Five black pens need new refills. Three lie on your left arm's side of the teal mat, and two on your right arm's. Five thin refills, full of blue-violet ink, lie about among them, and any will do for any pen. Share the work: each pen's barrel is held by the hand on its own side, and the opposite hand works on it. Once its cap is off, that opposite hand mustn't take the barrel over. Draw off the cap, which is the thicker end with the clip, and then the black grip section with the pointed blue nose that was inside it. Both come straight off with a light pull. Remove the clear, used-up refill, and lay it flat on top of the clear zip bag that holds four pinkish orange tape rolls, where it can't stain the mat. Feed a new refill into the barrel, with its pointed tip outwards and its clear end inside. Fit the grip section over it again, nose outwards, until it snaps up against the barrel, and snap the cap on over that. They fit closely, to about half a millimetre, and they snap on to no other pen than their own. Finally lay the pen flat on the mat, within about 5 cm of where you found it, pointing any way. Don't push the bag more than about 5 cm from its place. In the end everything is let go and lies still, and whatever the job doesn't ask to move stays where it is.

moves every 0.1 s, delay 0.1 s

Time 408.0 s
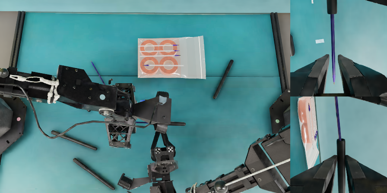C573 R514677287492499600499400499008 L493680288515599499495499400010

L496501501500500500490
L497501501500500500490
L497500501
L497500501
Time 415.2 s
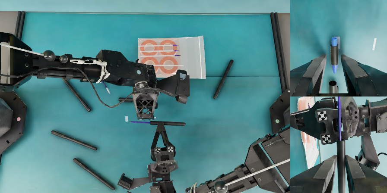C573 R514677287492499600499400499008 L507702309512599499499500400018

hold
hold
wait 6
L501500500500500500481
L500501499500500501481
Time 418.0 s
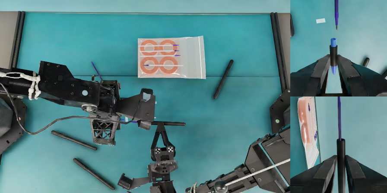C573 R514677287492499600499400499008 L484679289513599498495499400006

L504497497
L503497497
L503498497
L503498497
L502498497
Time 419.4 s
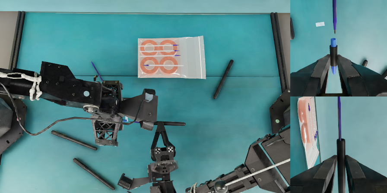C573 R514677287492499600499400499008 L486678288514599498495499400006

L506500498
L507500498
L507500499
L506500499
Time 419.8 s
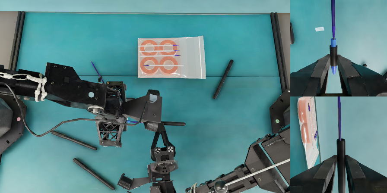C573 R514677287492499600499400499008 L488678288514599498495499400006

L506500500
L507500499
L506499500
L507499499
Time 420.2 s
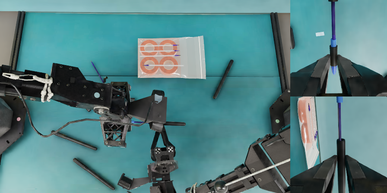C573 R514677287492499600499400499008 L490678288514599498495499400006

L507499500
L506498499
L506499499
L507499500
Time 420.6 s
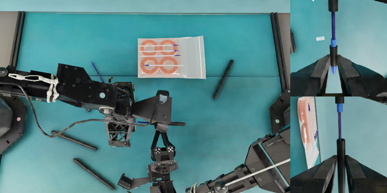C573 R514677287492499600499400499008 L493678288514599499495499400006

L506499499
L506499500
L507498499
L506498500
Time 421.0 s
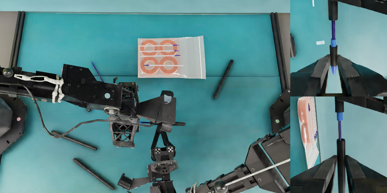C573 R514677287492499600499400499008 L495678288514599499495499400006

L506499500
L507498499
L507498499
L507498500
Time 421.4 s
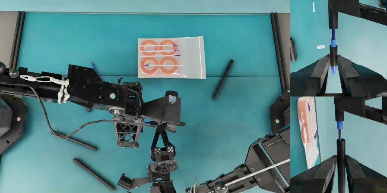C573 R514677287492499600499400499008 L498678287513599499495499400006

L507498499
L506499500
L503498499
L501497499
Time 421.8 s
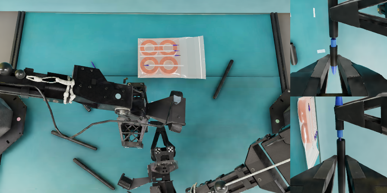C573 R514677287492499600499400499008 L500678287513599499495499400006

L500497500
L499498500
L500498500
L500498500
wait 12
L502499500
L504499500
L505499500
L507500499
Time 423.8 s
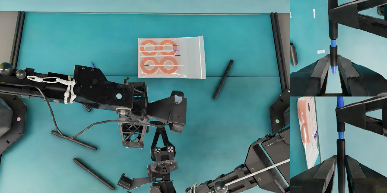C573 R514677287492499600499400499008 L501678287514599499495499400006

L508502499
L510502499
L510502499
L511502500
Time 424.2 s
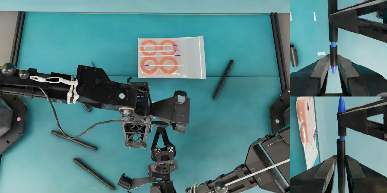C573 R514677287492499600499400499008 L502677287513599499495499400006

L509502500
L509501499
L507500500
L505501500
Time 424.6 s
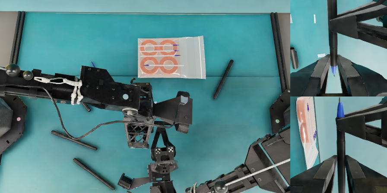C573 R514677287492499600500400499008 L503678287513599499495499400006

L505502500
L505502500
L505501500
L503500500
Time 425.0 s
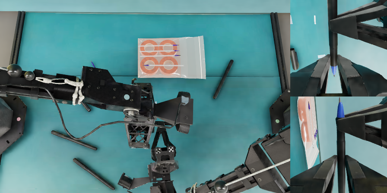C573 R514677287493499600499400499008 L503678287513599499495500400006

R498500500 L503500501
R498499500 L503500501
R498499500 L502499500500500499514
R498499499 L500500500500500499514
L501489501500500499516
L500479501500500500508
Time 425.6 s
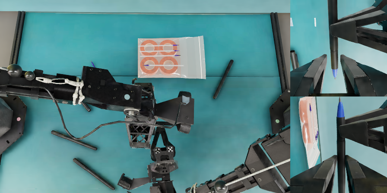C573 R514678287491500600499400500008 L504677287514599499495500400018

L500479521500500500506
L499484540
L485507554501498504500
L470525558501496508500
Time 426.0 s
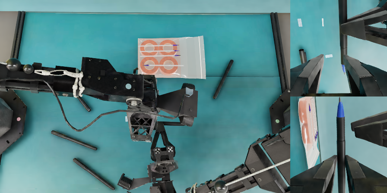C573 R514677287491499600499400499008 L505673293514599499493500400024

L458543547501497511500
L452553536500498513500
L463552521500499510500
L475550511500499506500
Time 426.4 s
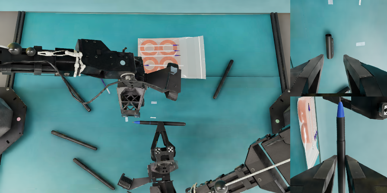C573 R514677287492499600499400499008 L495686308504600500497500400024

L484541505500499504500
L488533503500500504500
L488522502499500504500
L488515502499500504500
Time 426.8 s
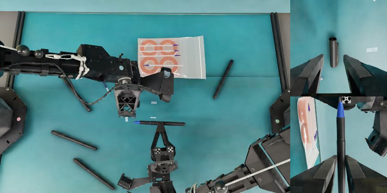C573 R514677287492499600499400499008 L493696310503600501497501400024

L488511502499500504500
L489510502499500504500
L489509502499499504500
L491507502499499503500
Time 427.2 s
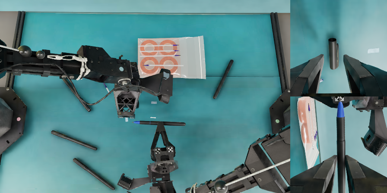C573 R514677287492499600499400499008 L492698310502600500497500400024

L494504501
L497502500
hold
hold
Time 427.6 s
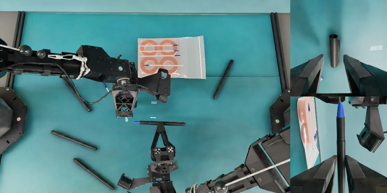C573 R514677287492499600499400499008 L490699310500600500497500400024

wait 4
L500503501
L500507501
L500509500
L500509500
L501508499
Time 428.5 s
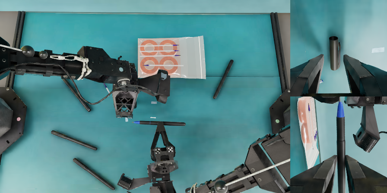C573 R514677287492499600499400499008 L490701310500600500497500400024

L501507499
L500505500
L500503500
hold
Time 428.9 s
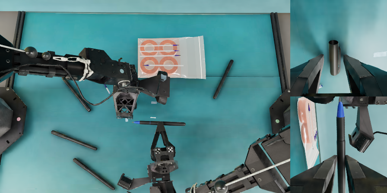C573 R514677287492499600499400499008 L490703310500600500497500400024

hold
hold
L500500500500500500475
L500500499500500500475
L500500500501500500487
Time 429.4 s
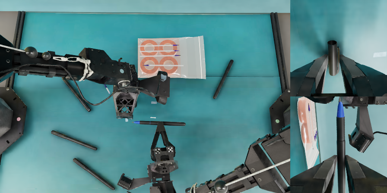C573 R514677287492499600499400499008 L490703310500600499497499400013

L500500500501500500489
L500501500500500500489
L501500499500500500489
L500488499
L500476499
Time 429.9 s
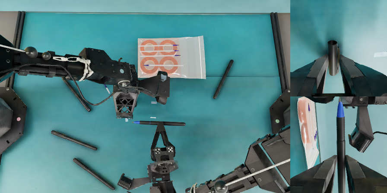C573 R514677287492499600499400499008 L490703310500600500497500400012

L495458487500501499490
L494441475500502496490
L491439460501503496490
L487446448500503497490
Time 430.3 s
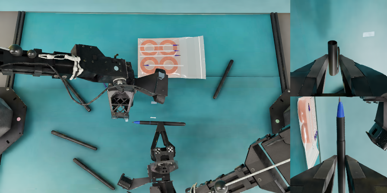C573 R514677287492499600499400499008 L487691307498600500497500400012

L492462451500503498490
L499473458
L507483473
L513486484
